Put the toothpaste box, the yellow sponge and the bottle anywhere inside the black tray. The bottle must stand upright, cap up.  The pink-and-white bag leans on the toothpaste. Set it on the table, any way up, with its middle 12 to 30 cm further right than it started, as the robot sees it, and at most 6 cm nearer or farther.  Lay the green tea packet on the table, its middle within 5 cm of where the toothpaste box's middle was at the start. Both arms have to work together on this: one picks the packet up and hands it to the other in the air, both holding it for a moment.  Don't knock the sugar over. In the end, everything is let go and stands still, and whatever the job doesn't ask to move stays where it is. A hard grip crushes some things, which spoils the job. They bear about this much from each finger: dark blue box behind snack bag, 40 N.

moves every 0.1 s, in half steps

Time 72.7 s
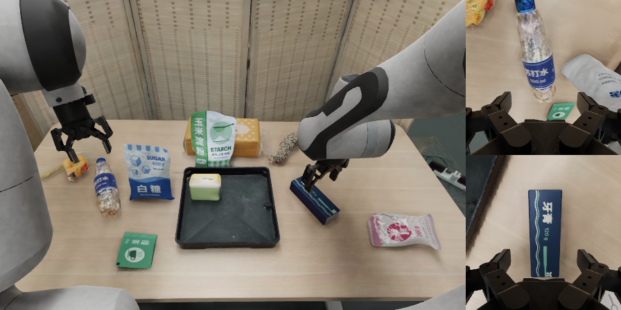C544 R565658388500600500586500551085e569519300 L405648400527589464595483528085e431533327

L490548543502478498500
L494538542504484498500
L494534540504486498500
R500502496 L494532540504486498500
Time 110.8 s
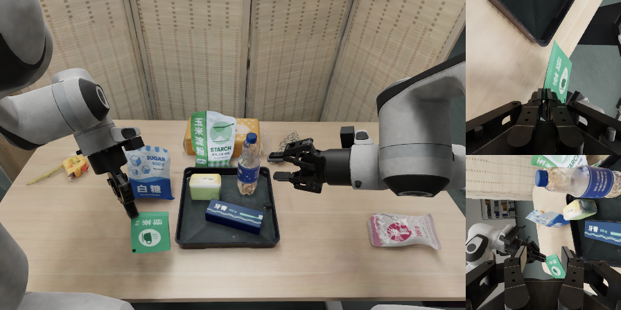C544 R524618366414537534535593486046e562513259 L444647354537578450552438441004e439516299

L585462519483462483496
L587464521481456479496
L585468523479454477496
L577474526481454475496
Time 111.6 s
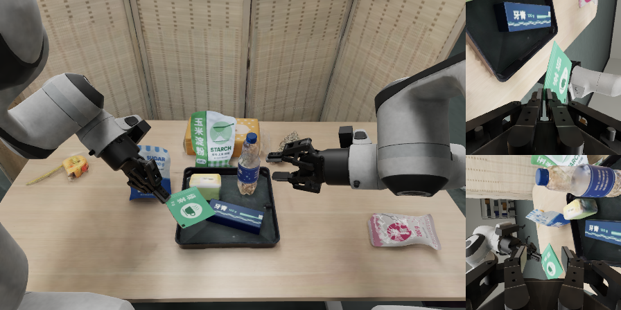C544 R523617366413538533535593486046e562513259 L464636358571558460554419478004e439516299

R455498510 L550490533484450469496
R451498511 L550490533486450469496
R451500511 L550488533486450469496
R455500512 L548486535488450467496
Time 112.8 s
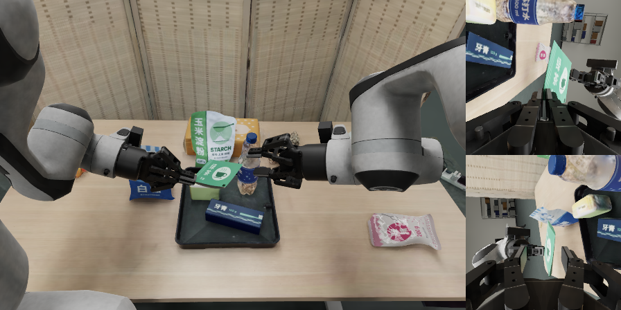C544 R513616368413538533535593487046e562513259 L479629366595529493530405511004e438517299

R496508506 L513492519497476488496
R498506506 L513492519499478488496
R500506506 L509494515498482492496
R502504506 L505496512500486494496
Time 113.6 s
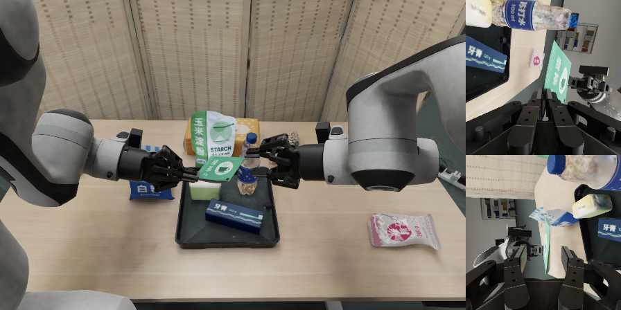C544 R512616368413538533535593486046e561513260 L480628368597524499524404514004e438517299

R502502502 L501498510502490496496
R504502502 L501498510502490496496
R504502502 L501498510502490496496
R504502502 L501498510502490496496
R504502502 L501498510502490496496
R504502502 L502500506502492498496
R504502502 L500500504502494500496
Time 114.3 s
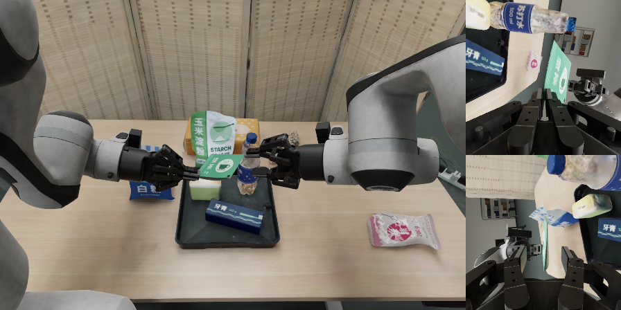C544 R512617368414538533535593486046e561513260 L481627369597523502522404516004e438517299

R502502502
hold
hold
L500504502
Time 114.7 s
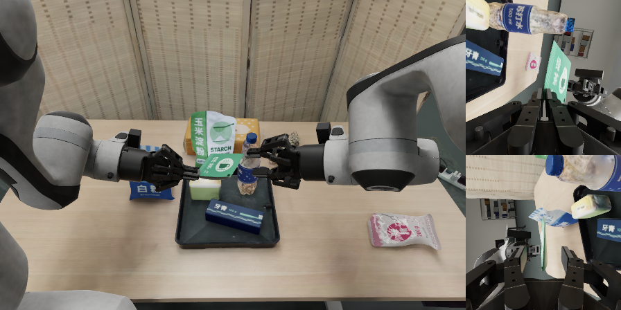C544 R512617368414538534535593485046e561513260 L481627369597522503522404516004e437516299

L500504502
L500506500
L500506502
L498506502
L498506502
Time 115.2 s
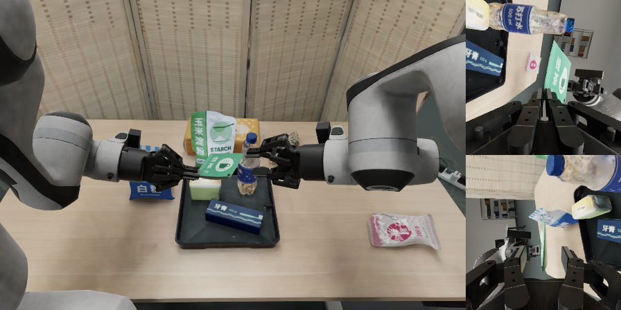C544 R512617369414538534535593486046e561513260 L481627369597522503521404516004e437516298

L498506502
L500506502
L500506502
L500504500
L500504500
L500504500
R482508501 L500504500
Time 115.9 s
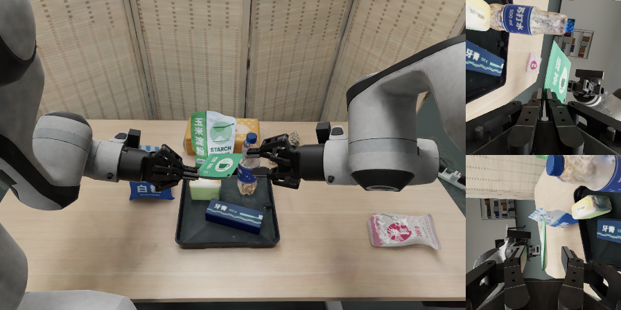C544 R512617369414538534535593486046e561513260 L480627369597523504522404515004e437516298

R466516500500500502500 L500504500
R464518500 L500504500
R462522502
R467520508
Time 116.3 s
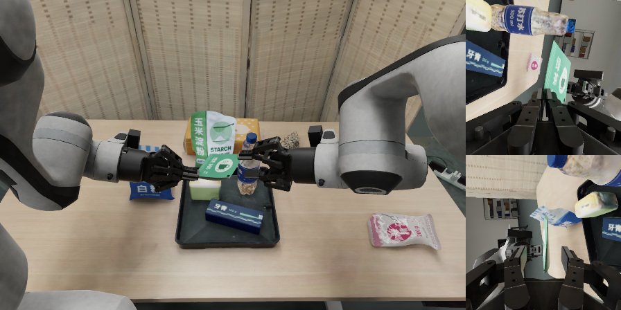C544 R507619369413536534533593487046e561513263 L480628369597523504522404515004e437516298

R469518510
R473516511
R480512507
R482512507
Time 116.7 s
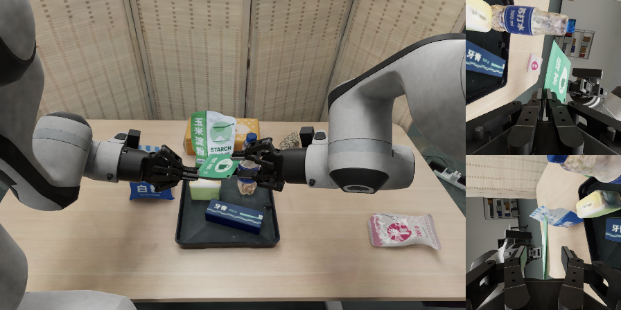C544 R504620370413535534533593486046e561513267 L480628369597523504522404515004e437516298

R484510507
R482510507
R480512507
R484510503
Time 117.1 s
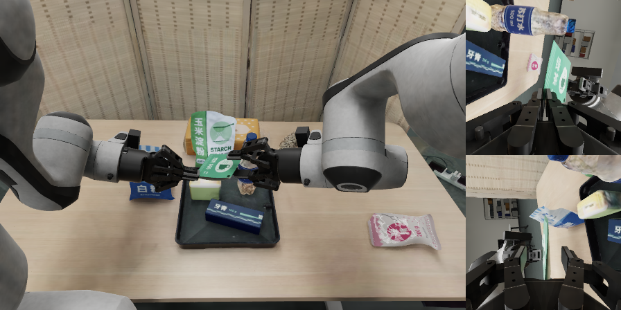C544 R501621371413535534533594486046e561513269 L480628369597523504523404515004e438516298

R490508501
R496506500
R498504500
hold
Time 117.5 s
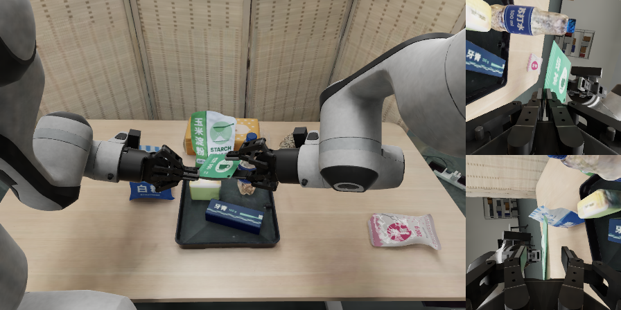C544 R501622371413536533533593486046e561513270 L480628369597523504523404515004e438516298

hold
hold
hold
hold
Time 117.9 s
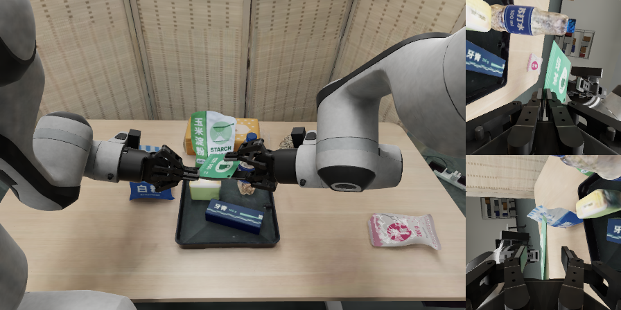C544 R500622371413537533534593486046e561513270 L480628369597523504523404515004e438516298

hold
R504498502
R504498502
hold
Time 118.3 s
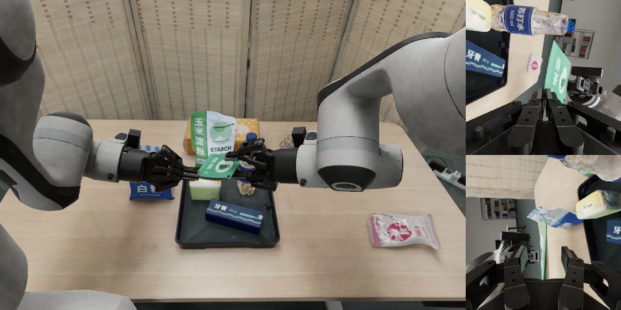C544 R501622371413537534534593486046e561513270 L480628369597523504523404515004e438516298

hold
hold
hold
R500500498500498502460
R500500498500498502460
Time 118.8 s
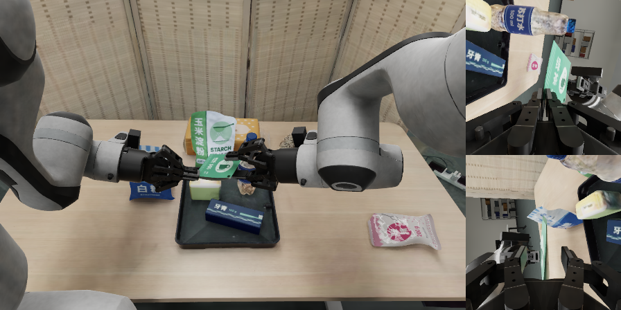C544 R501622371413537534534593486038e561513270 L480628369597523504523404515004e438516298

R500500498500498502460
R498500498500498502470
R498500498500498502486
R496498498500498502494
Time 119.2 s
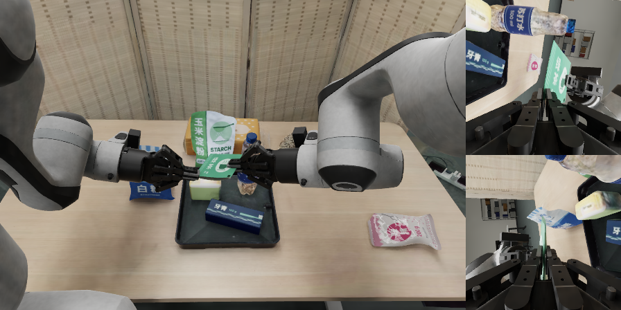C544 R501622371414537534534593486004e561513270 L480628369597523504522404515004e438516298

R496498498
R496498498
R496498498
R496498498
R496498498
R496498498
R496498498
R496498498
R496498498
R496498498
R496498498
R496498498
R496498498
R496498498
R498498498
R498496498
R498498498
R498498498
R498498498
R498496498 L502500500500500500527
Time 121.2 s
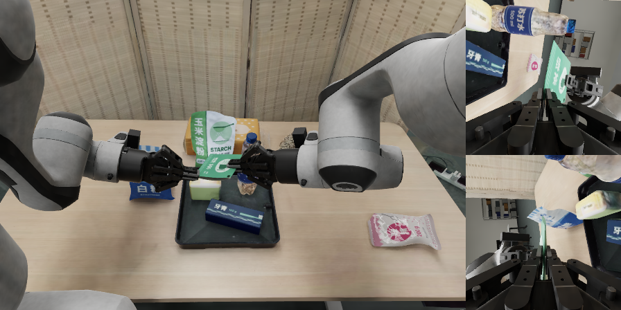C544 R501622371413536534534593486004e561513271 L480628369597523504522404515003e437516298

R498496498 L502500500500500500527
R498498498 L502500500500500500527
L502500500500500500514
R508506502498502494497
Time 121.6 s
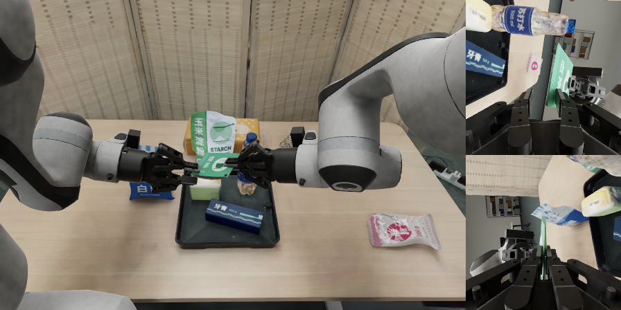C544 R499621371412534532531594487004e561513271 L480628369597523504522404515030e437516298

R512510503498502492497
R512510503498502492497
R514510503498504492497
R514510503498504492497
R514510503498504492497
R514510503498504492497
R514510503498504492497
R514510503498504492497
R512508501498502494497
